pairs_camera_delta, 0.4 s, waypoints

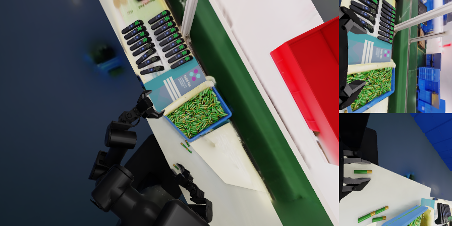R 40 334 1175, -48 -42 76, 69 -72 4, 37. L -51 -65 982, 67 -44 59, 56 83 -2, 107. Camera 1215, 0 -5 -100

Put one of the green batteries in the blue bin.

R: position x=-2 y=-2 z=+8 rotation rx=+0.2 ry=+0.0 rz=+0.0 grip=-1
